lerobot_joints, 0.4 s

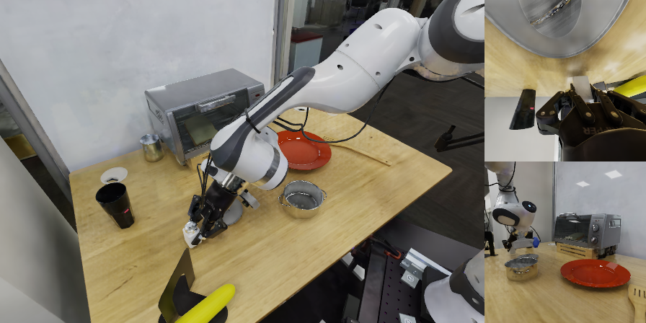R joints -38 43 49 -119 47 164 -116, 625 184 38, 26 67 -70, -93 37 1, 36. Camera 324 431 615, 39 -65 -65, -86 -51 0
{"j1.pos": -37.6, "j2.pos": 42.6, "j3.pos": 49.0, "j4.pos": -119.4, "j5.pos": 46.7, "j6.pos": 163.6, "j7.pos": -115.6, "grip.pos": 41}

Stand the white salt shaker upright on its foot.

{"j1.pos": -37.8, "j2.pos": 43.7, "j3.pos": 49.0, "j4.pos": -118.7, "j5.pos": 46.7, "j6.pos": 164.0, "j7.pos": -116.6, "grip.pos": 0}
